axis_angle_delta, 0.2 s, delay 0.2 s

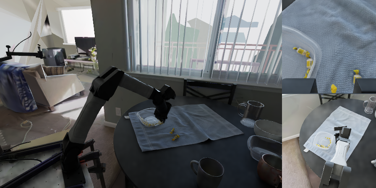R 517 22 84, 57 27 -77, 40 -91 -2, 12. Camera 7 -527 587, 50 77 -40, 84 -54 0

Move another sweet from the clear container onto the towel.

position: 1.0 -2.5 -1.5; rotation: -0.11 -0.46 -0.88 9.0; gripper: 0.8
